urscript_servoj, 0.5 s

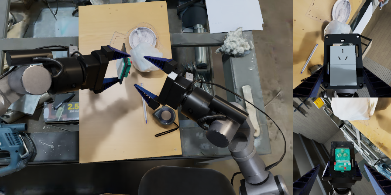R joints -26 -25 19 -122 -57 42 20, 430 67 154, 57 81 -15, -57 26 -78, 103. L joints 68 126 71 -113 155 26 38, 440 124 164, 43 -69 -59, 58 -29 76, 81. Camera 136 37 928, 27 2 -96, 6 -100 0
servoj([-0.4558, -0.4331, 0.3271, -2.1316, -0.9948, 0.7360, 0.3415]) # right
rq_move(2) # right
servoj([1.1838, 2.1957, 1.2380, -1.9635, 2.7031, 0.4486, 0.6581]) # left
rq_move(55) # left

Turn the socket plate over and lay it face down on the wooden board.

servoj([-0.4753, -0.3776, 0.3396, -2.1036, -0.9414, 0.7479, 0.3722]) # right
rq_move(0) # right
servoj([1.1750, 2.1935, 1.2348, -1.9660, 2.7079, 0.4475, 0.6457]) # left
rq_move(94) # left
